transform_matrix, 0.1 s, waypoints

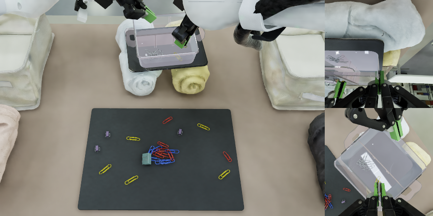R 571 -50 151, 19 28 -94, 82 -57 0, 7. L 670 28 136, 5 -63 -77, 99 12 -4, 3. Camera 1 0 701, 57 -1 -82, 0 -100 1
right matrix: 0.535 0.823 0.191 0.571 0.775 -0.568 0.277 -0.050 0.337 -0.001 -0.942 0.151; gripper: 0.007
left matrix: -0.121 0.992 0.045 0.670 0.764 0.122 -0.634 0.028 -0.634 -0.042 -0.772 0.136; gripper: 0.003

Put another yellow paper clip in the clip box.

right matrix: 0.529 0.826 0.192 0.571 0.774 -0.563 0.289 -0.050 0.347 -0.005 -0.938 0.137; gripper: 0.000
left matrix: -0.123 0.991 0.045 0.669 0.763 0.123 -0.634 0.028 -0.634 -0.044 -0.772 0.137; gripper: 0.000
